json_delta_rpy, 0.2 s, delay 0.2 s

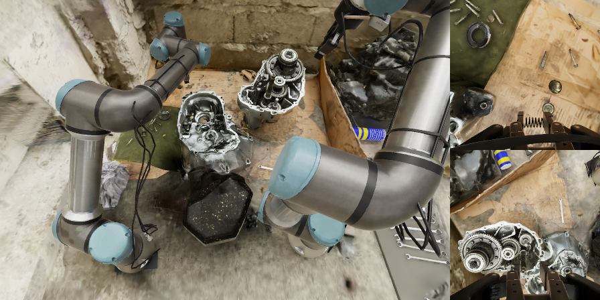R 462 -347 471, 13 22 -97, -86 51 0, 31. L 763 122 100, 0 0 -100, 98 22 0, 31. Camera -135 -19 986, 48 -2 -88, -7 -100 -2

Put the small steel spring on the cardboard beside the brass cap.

{"left": {"position": {"x": 0.1, "y": -0.4, "z": -1.5}, "rotation": {"roll": 0.0, "pitch": 0.0, "yaw": 0.2}, "grip": 0.01}}
